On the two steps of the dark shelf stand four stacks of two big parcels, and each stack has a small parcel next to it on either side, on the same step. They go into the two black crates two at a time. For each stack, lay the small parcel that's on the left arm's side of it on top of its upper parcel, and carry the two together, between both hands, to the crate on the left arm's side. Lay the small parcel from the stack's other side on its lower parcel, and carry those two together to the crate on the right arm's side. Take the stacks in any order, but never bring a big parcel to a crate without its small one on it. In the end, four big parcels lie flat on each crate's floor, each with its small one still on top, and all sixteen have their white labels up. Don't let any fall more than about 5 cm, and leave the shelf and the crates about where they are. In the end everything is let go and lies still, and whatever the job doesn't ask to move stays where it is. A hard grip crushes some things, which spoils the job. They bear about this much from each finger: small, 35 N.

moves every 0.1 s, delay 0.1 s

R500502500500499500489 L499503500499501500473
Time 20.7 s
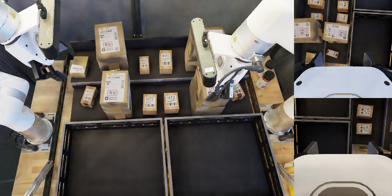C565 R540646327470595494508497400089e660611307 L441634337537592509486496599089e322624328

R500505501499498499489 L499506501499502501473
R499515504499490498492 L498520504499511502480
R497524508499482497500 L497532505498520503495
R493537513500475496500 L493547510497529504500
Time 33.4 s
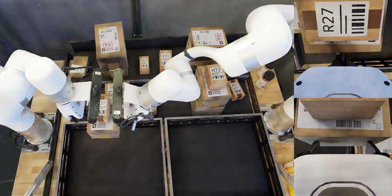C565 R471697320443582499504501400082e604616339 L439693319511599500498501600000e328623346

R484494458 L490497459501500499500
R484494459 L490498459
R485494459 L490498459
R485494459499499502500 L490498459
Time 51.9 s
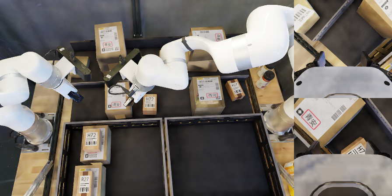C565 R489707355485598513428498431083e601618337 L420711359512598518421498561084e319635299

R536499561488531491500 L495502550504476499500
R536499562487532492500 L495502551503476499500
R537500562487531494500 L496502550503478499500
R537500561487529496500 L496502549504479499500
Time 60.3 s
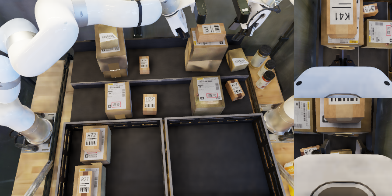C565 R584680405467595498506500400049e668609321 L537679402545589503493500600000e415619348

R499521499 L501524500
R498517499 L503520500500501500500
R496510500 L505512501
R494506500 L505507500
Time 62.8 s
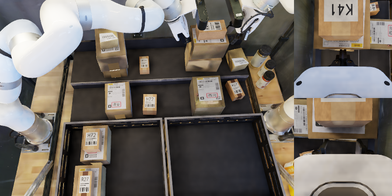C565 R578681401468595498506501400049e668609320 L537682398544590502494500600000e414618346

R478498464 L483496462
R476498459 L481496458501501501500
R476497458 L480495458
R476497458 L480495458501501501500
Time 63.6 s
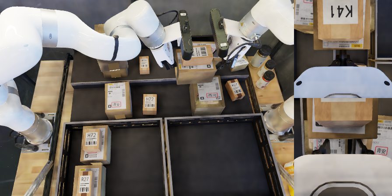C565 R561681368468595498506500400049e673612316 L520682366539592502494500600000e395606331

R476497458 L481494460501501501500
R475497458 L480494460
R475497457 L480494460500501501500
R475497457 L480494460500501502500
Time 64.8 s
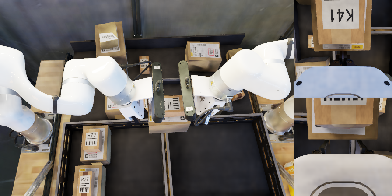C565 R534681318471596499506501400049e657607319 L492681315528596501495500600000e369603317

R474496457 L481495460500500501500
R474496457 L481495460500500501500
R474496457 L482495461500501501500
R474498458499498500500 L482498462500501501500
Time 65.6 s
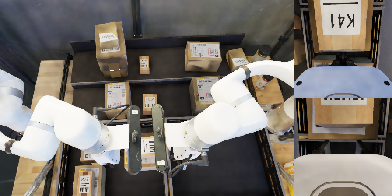C565 R515685285472596501507503400049e626607332 L474685282520598501495500600000e360604314

R478523462497500499500 L483522466
R478526466 L484526469500500501500
R478528468499501499500 L484528470
R482531475 L487531476
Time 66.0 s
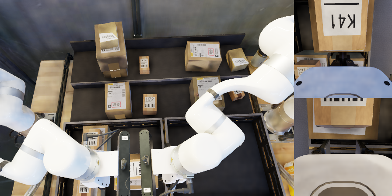C565 R508696271474596500506501400049e608614336 L466696268518598501495500600000e362604314

R485532480 L489533481501500501500
R489533490500501500500 L493534489
R492533495 L497534494
R495532500 L500534499
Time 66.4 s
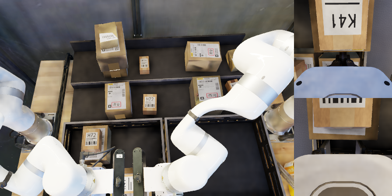C565 R504710264474597500506501400049e597621333 L463710262518598502495499600000e370603313

R496531502 L502533501
R497530502 L502531501500501500500
R497529501 L502530501
R497525501 L503526500499499500500
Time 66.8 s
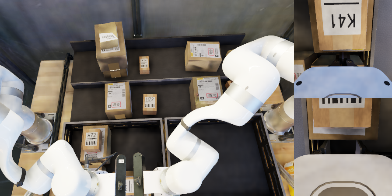C565 R504724264474597500505501400049e593625332 L463723262519598502497498600000e380603314

R497521501499501501500 L503522500
R496512500 L503513499498499500500
R496505501 L503506500498498500500
R496499501 L503501500
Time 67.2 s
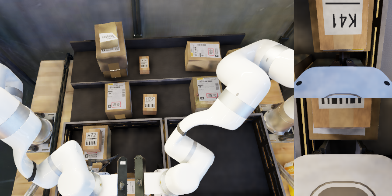C565 R504730264474597499505500400049e590627331 L463730261518598501495500600000e388604316

R496497501 L504499501
R496497501 L504498500
R496497501 L504498500
R496497501 L504498500
R496497501 L504498500
R496497501 L504498500
R496497501 L504497500
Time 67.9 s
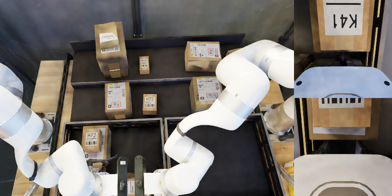C565 R504731264474597499505500400049e590627331 L463730261518598501495500600000e389604316

R499498500 L501499500
R501500499500500500500 L499500500
R504500500 L496500501
R506500500 L494500500500499500500
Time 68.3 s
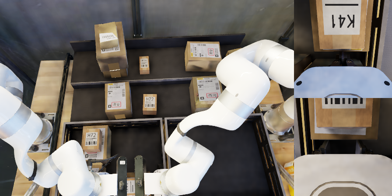C565 R505731263474597499505500400049e591627332 L462730261519598500494501600000e387604315

R504495505 L496495503500498500500
R501489509500501500500 L499490505499496499500
R500470528499503501500 L500472523499496498500
R501454545 L499456540499498497500
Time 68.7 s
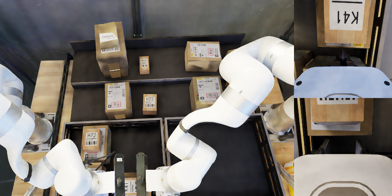C565 R507726268475597498504499400049e597622334 L460726265517599499491502600000e376604315

R498441562500502503531 L501442557500498495500
R500437566500501504531 L498437568501499496500
R499436567500500505522 L497435570500498496500
R497436567500500506506 L494437570500497497500
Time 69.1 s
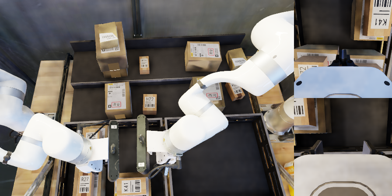C565 R506701296471596497503497400079e615611339 L457702291520598501492500600000e347609315

R496439568501500506500 L492439569500496498500
R494441569502499505500 L490440567499496498500
R492458570502498504500 L489452566498497499500
R490473572501499504500 L488465566498497500500
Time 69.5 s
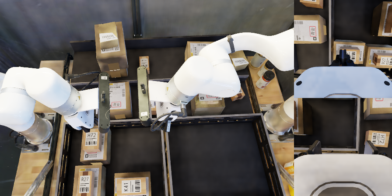C565 R503679324465594496508499400079e629605337 L452680319519598503490499600000e333616315

R489490571500499503500 L487483566499496500500
R485496570500499503500 L488494566499496500500
R483500569500500503500 L487500564498497501500
R480500569499500504500 L488501565498497500500
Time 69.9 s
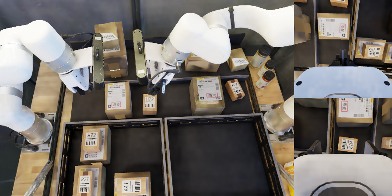C565 R497676353461592496511500401079e627607344 L446676347518598503487499599000e332616314

R477500568499499504500 L488500566499497500500
R475500569499499504500 L488500566499496500500
R474499568499500504500 L489500566499497499500
R473499569499500503500 L489501567
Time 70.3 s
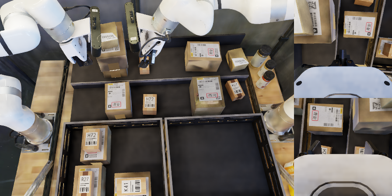C565 R487676381456590495514501401079e618613358 L441676375518598503486500599000e338612317

R475500560 L490501560
R477501553499500502500 L491501552
R486501533 L494500533
R494502518 L497500516500499500500
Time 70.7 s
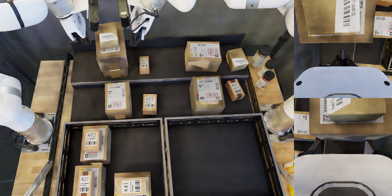C565 R479676402455589493514500401079e609622369 L438676395518598502484500599000e346608321

R498500505 L500500506
L500500502
hold
hold
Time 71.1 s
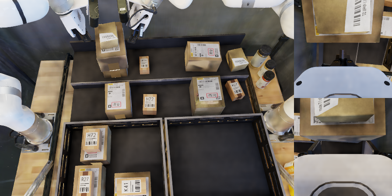C565 R479676403454589493514500401079e608624370 L438676396518598503484500599000e347608322

R501506500500499499500 L499505500
R501512499 L499510499500500501500
R500520499 L499517498
R500525499 L500520499
R499524500 L500520500
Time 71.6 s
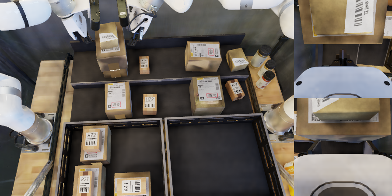C565 R478683402455589493515500401079e607625371 L438681396518598503484500599000e348607322

R498519501 L502516500
R495511500 L504510500
R494506499 L506506501
R494502499 L506502502
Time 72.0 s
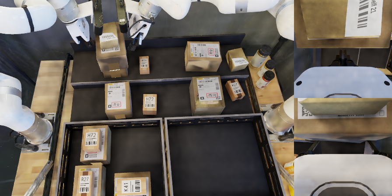C565 R476688402455589493515500401079e606627372 L440686397518598503484500599000e350607323

R495500500 L505500501
R495498498 L504497501501500499500
R495495497500500501500 L504496501
R495491496 L505491501501501498500
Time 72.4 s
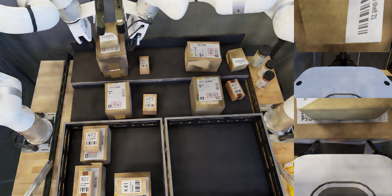C565 R475688403456589493515500401080e604628372 L440686397518598503484500599000e351606324

R495487495 L506487501
R495486494 L505487500
R496487494 L505488499
R496491494 L505492499
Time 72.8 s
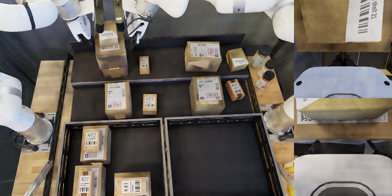C565 R475685403456590493515500401080e604628371 L441682397518598503484500599000e350607323

R496493495 L505495500
R496495495 L504496499
R495495495 L504496499
R495495495 L504496499
R496495494 L505497500
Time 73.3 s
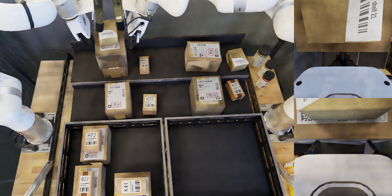C565 R475685403456589493515500401080e604627371 L440682397518598503484500599000e350607323

R496495494 L505497500
R496496495 L505497499
R495495495 L504497500
R495495495 L504497500
R496494493 L505494499
R498492492 L505491498
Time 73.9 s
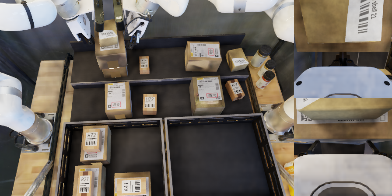C565 R475685402456589493515500401080e605627371 L441682397518598503484500599000e350607323

R500491485500498501500 L507490490501502499500
R501493478 L508492484
R504495468 L510495474
R506496460501499500500 L511497466501502499500
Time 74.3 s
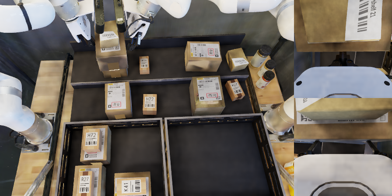C565 R477683396456589493515500401080e607623368 L442680391518598503484500599000e347608322

R507496455 L512497461501503499500
R507495453501500500500 L513497460501503499500
R508495452 L513497459501503499500
R507495453 L513498458500503499500
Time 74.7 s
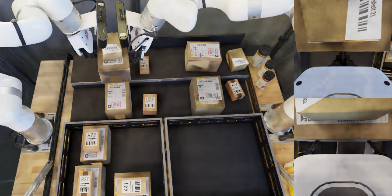C565 R482683380457590494513500401080e612617361 L447679375519598503487500599000e342610320

R507495453500500500500 L512498459500503499500
R507495453 L512497459501503499500
R507494455501500501500 L512497459501503499500
R507494454 L513497459
